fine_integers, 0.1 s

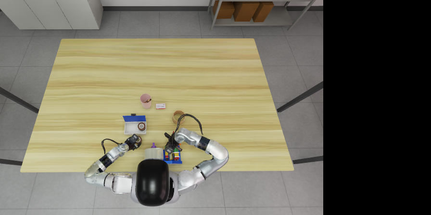R 189 -59 157, -17 42 -89, -52 -81 -28, 0. L 250 129 32, 50 -40 -77, 64 77 1, 52. Camera 14 -26 1101, 40 0 -92, 0 -100 0
18899,-5908,15718,-26496,7061,3916,0,24959,12853,3250,8408,23220,-2853,5158

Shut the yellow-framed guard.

18888,-6400,13566,-25845,8146,4368,0,25230,12871,6771,8357,23231,-2965,4484
